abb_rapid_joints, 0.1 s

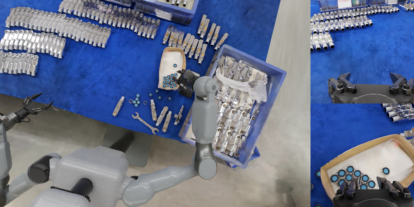R joints 34 35 -56 69 28 -33 -74, 636 -275 119, 27 41 -87, 93 -35 12, 43. L joints 133 -49 -112 -122 -52 36 50, 292 450 120, 75 -32 -58, -37 -93 3, 89. Camera 398 -209 1053, 4 1 -100, 26 -97 0
T_ROB_R: MoveAbsJ [33.6,34.5,-56.2,69.2,27.9,-33.2,-74.0], vmax, fine, tool0;
T_ROB_R: g_MoveTo 42.9;
T_ROB_L: MoveAbsJ [133.1,-48.8,-111.6,-122.1,-52.0,35.5,50.2], vmax, fine, tool0;
T_ROB_L: g_MoveTo 89.4;

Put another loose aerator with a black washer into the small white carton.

T_ROB_R: MoveAbsJ [35.6,23.2,-56.6,81.3,28.1,-32.8,-76.8], vmax, fine, tool0;
T_ROB_R: g_MoveTo 43.7;
